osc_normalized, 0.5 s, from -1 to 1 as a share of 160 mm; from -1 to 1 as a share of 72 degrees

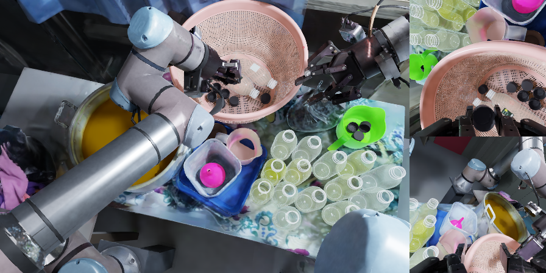R 513 -133 327, -39 75 -54, 45 66 60, 52. L 568 46 242, 21 -46 -86, 3 89 -46, 32. Camera 190 -30 928, 29 16 -95, 19 -98 -10

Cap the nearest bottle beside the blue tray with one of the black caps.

[-0.007, 0.353, 0.090, 0.344, 0.175, 0.002, -0.18, -0.337, -0.070, 0.447, -0.300, -0.285, -0.159, 1.00]
